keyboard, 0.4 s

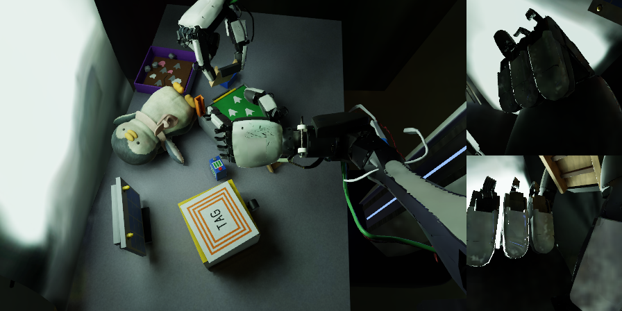R -16 487 456, 43 28 -86, 88 5 46, 48, tips 40 109 70, 45 35 76, 24 75 5, 38 73 -10, 51 70 -25. L -2 486 363, -46 -17 87, -89 4 -46, 61, tips 33 -112 78, 35 -26 81, 22 -73 12, 37 -72 -1, 51 -71 -14. Camera 678, 0 89 46, 100 0 0

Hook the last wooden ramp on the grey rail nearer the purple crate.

R> a9 f39 w20 i9 q3 j5 x48 L> a14 f14 s18 k10 q2 l4 x2
